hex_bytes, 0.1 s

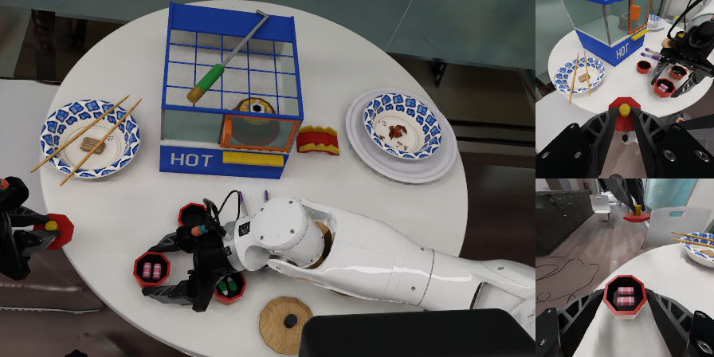R -35 811 316, -83 55 1, 1 0 100, 55. L -183 731 341, 50 72 48, 69 1 -72, 16. Camera 856, 16 83 53, 98 -19 0

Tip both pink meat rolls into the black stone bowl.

7D185575C8197EC7C8C76800800800800800800FFF
